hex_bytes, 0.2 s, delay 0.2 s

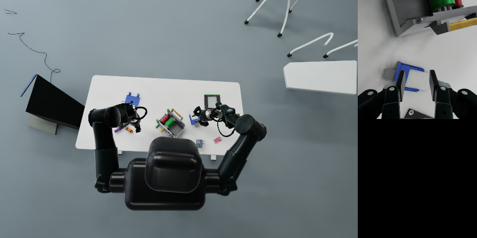R 122 1134 380, -45 88 14, -48 -37 80, 37. L -259 1180 330, 2 100 -7, -29 8 95, 37. Camera 1283, 1 95 31, 100 -1 0

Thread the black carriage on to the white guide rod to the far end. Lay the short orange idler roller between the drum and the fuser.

6D17637D77C17B387594B88684F8287A985B8FC924
